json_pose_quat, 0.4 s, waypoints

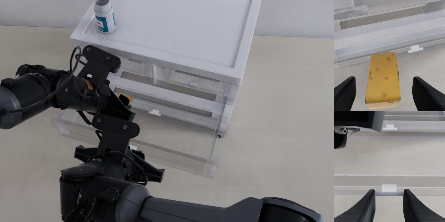R 278 80 109, 62 -15 -77, -25 -97 -1, 29. L 392 126 123, 46 -26 -85, -49 -87 1, 59. Camera 8 -7 706, 53 3 -85, 5 -100 0
{"right": {"position": [0.278, 0.080, 0.109], "rotation": [0.040, 0.933, -0.119, 0.338], "gripper": 0.029}, "left": {"position": [0.392, 0.126, 0.123], "rotation": [0.073, 0.931, -0.240, 0.266], "gripper": 0.059}}

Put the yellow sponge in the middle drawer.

{"right": {"position": [0.281, 0.079, 0.109], "rotation": [0.041, 0.934, -0.118, 0.334], "gripper": 0.018}, "left": {"position": [0.376, 0.166, 0.192], "rotation": [0.071, 0.930, -0.237, 0.270], "gripper": 0.060}}
